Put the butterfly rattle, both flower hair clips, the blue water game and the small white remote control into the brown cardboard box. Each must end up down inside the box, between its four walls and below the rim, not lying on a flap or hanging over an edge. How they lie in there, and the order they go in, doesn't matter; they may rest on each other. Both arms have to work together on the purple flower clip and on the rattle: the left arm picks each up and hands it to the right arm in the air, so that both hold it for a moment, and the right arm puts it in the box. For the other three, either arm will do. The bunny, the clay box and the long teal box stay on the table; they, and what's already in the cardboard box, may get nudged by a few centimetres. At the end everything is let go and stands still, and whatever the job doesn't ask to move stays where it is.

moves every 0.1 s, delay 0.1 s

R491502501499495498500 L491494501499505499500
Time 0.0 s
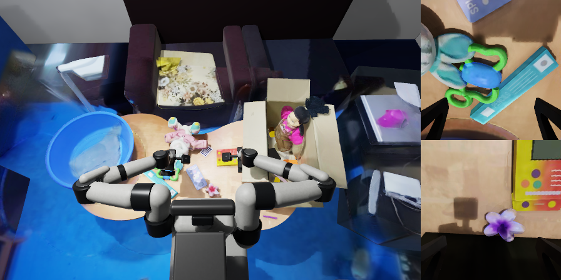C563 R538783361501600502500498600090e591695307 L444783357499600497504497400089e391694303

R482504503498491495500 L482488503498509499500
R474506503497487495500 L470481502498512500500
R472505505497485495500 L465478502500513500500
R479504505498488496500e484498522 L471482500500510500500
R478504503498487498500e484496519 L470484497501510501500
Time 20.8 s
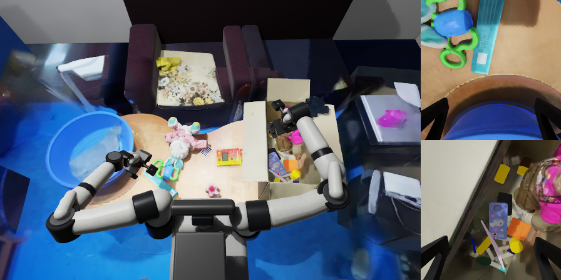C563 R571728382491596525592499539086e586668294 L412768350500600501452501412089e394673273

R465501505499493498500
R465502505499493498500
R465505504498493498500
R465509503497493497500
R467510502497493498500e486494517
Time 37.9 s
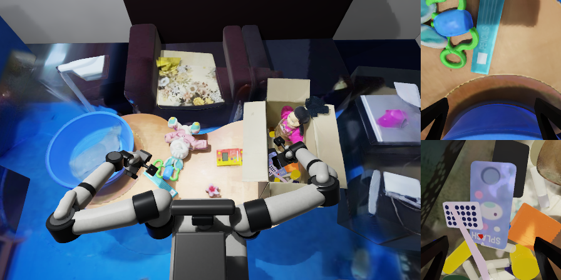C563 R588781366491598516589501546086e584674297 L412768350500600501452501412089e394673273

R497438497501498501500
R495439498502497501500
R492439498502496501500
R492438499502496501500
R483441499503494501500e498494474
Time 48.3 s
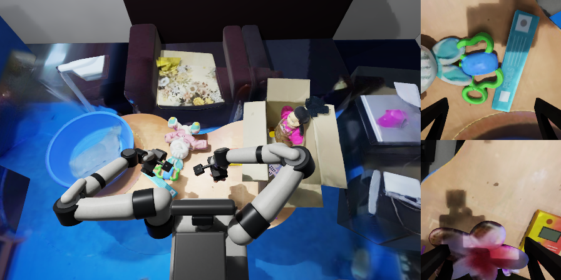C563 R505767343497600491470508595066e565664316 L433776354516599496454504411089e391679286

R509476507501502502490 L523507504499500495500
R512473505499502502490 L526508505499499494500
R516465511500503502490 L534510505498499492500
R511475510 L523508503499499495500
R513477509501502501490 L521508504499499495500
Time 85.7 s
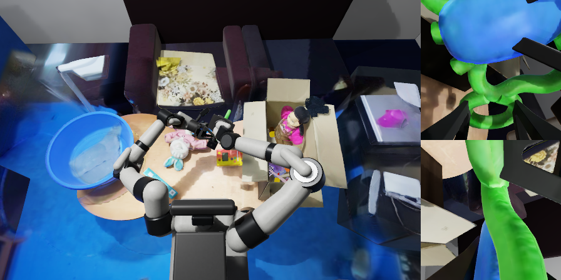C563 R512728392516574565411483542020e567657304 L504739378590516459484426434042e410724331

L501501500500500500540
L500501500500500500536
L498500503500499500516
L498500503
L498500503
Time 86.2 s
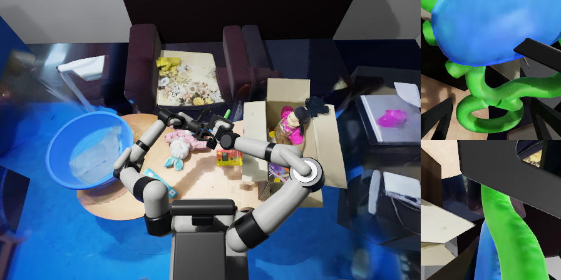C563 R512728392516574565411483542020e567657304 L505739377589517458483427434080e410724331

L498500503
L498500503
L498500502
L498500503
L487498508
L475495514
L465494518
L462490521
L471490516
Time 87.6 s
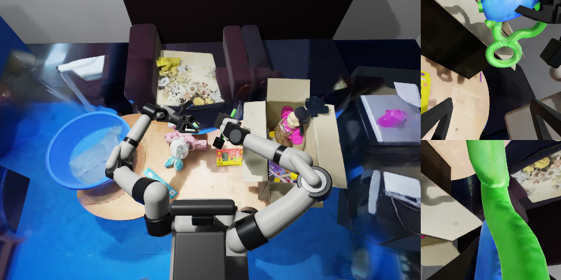C563 R519724390515580559409487540020e571656297 L483737387590517459484426435081e406715329

R533491489492499501490 L481492511501500499505e500484501
R535489492493500501490 L486493509e500484501
R534491490492499501490 L494493504
R532492491493500501490 L498493501
R533493491493500501490 L499495500
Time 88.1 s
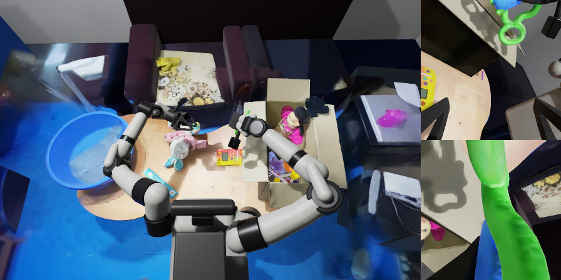C563 R535721385513587547408492539020e576658288 L478736390590518460485426434087e405711330

R533495490492499501490 L499495500
R533495491493500501490 L498495501
R534497490493500501490 L498495501e500491500
R533499488492499502490 L498495501e500489500
R532499490493500502490 L497494503
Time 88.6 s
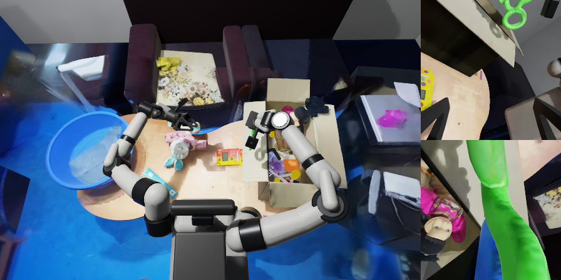C563 R551718381511592537408496539020e579660284 L478736389589517458484426435087e405710330

R533501490493501501490 L496494504
R533503489492500500490 L497495503
R532503490493500501490 L497496503
R531506489493501501490 L498496502
R531509488493501500490 L497496503
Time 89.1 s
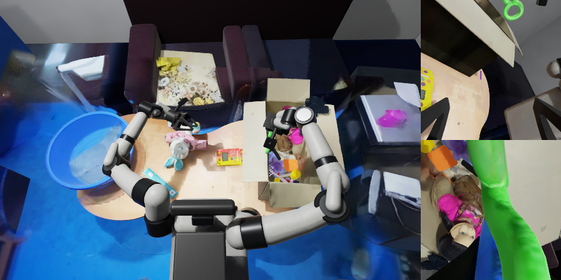C563 R568719376511596525408500540020e581662283 L478735389589517458484426434087e406709330

R530510489494501500490 L497496503
R528514488494502499490 L497496502e500491500
R527519488494502499490 L498496502e500490500
R526521488493502498490 L497495504
R523526488493503499490 L497494505
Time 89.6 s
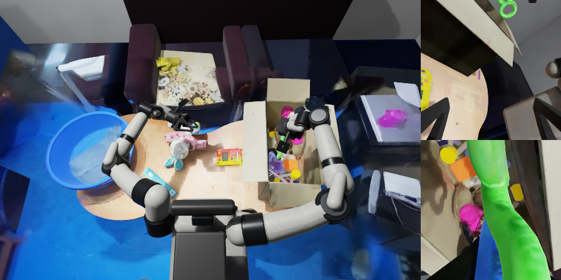C563 R582725372512598515410504543020e582664284 L478736389589517458483426435087e406707330

R519530487493503498490e507509504 L497495504
R516531487493502499490 L497495504
R513533487493503498490 L497495504
R510534489493503498490 L497496504
R507532490494502498490 L498496503
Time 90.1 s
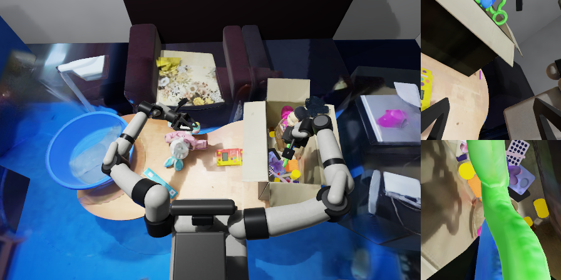C563 R591739367516599504413512548020e585667287 L478736389589517458483426435087e406707330

R506536489493502498490 L498495503
R503536491494502498490 L498495504
R500534493494501499490 L497496504
R500536492494501499490 L497496503e501492500
R501537492495501499490 L497496503e501491500
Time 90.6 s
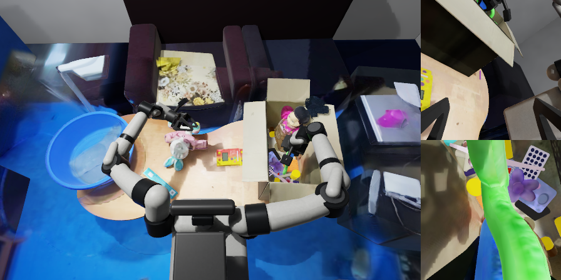C563 R594755363519598493416520551020e586670291 L478736389589517458483426435087e406707330

R501535491495501499490 L497495504
R501535492496501499490 L497494505
R501536494496500499490 L497496504
R501535492496500499490 L498496504
R501537492496500499490 L498496504
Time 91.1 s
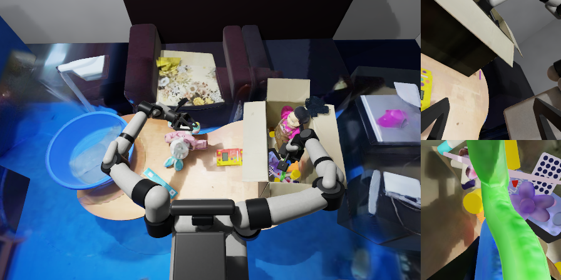C563 R596772359521597487418525552020e587675297 L478735389589517458483426435087e406705330

R502537493497500499490 L498496504
R501535493 L497496504
R500531492497500500490 L497496504
R501526495 L499497502
R500522497 L499497502
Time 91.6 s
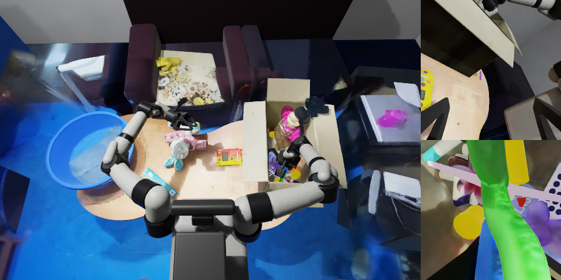C563 R597787356522596482419528552020e587681303 L478735389589517459484426435087e406705330

R499518497 L499497502
R499514497498499500490 L499497502
R500512497 L499497502
R499510498 L499497502
R499508499 L499498501
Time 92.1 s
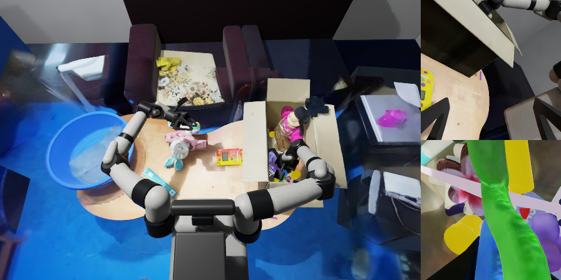C563 R598794355522596481419529552020e587684306 L478735390590517459484426434087e406705330

R500507499
R500506499 Le501494500
R499506499 Le501494500
R499507499 L499499501
R499505499
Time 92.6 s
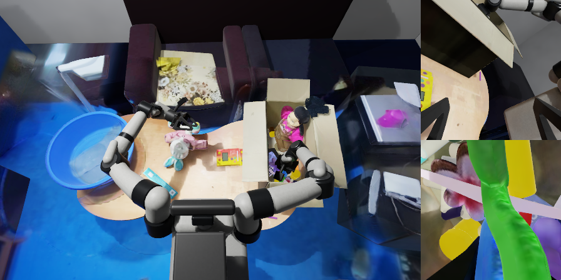C563 R598797355522596481419529552020e587686307 L478735390590516459483426434087e406703330

R499503499
hold
hold
hold
hold
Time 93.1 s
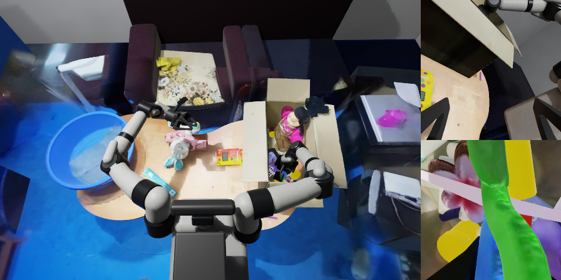C563 R598798355522596481419529551020e587686307 L478735390590517459483427434087e406703330

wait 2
R499501500500500500540
R499501499500500500540
R500500500500501500534
R500500500500500500514
hold
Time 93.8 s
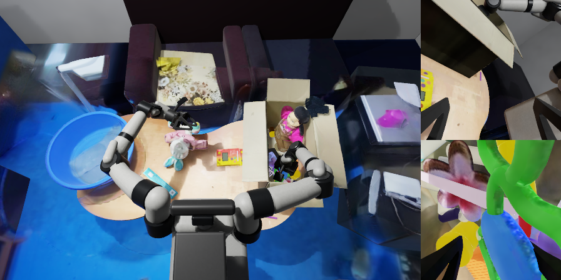C563 R598798355523596481419529551057e587686307 L478735390590517459483427434087e406703330

hold
hold
R499487503499499501500
R498475506498497502500
R498458510498495502500
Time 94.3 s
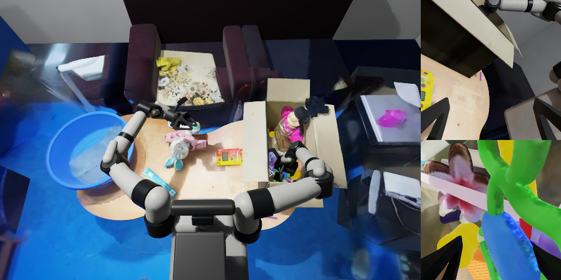C563 R597797354522595479418530549058e587685307 L478735390590517459483427434087e406703330

R497446517499494502500
R496440517500495502500
R497440514500496502500
R496440510499498502527
R496439510500499501527
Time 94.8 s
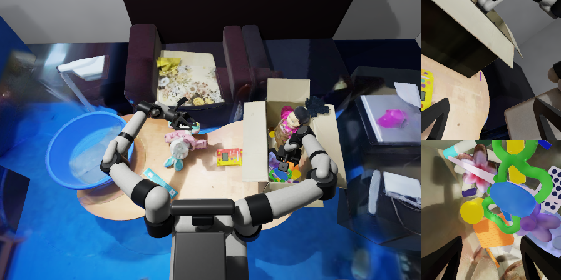C563 R595772359520595477413528540064e585677304 L478735390590517459483427434087e406703330

R494439510502500500516
R491439509503501499500
R490440506503503498500
R490441502503505497500
R491449500504507497500
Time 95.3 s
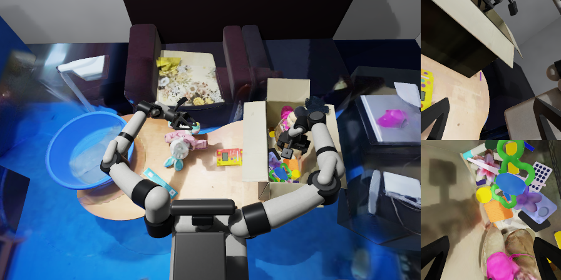C563 R592744362521595478415529544085e582668298 L478735390590517459483427434087e406703330

R491456500505508496500
R495476499502504498500
R497491498e495494497
R500499498e496497500
hold
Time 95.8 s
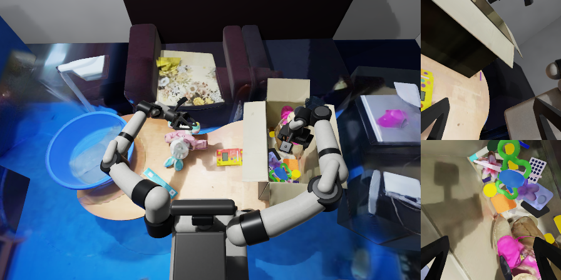C563 R590731361523595479420531551085e579663293 L478735390590517459483427434087e406703330

R495495503
R496496502
R497497502
R497497502
R497497502
R497497502
R497497501
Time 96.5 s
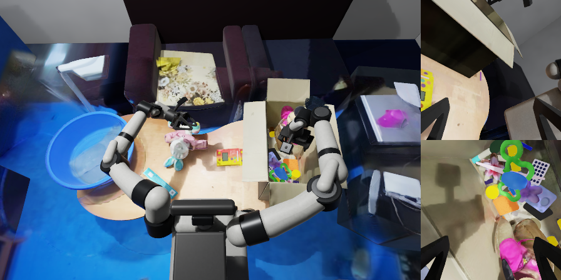C563 R590731361524595479420531551085e579663293 L478735390590517459483427434087e406703330

R498498501
R498499500
hold
hold
hold
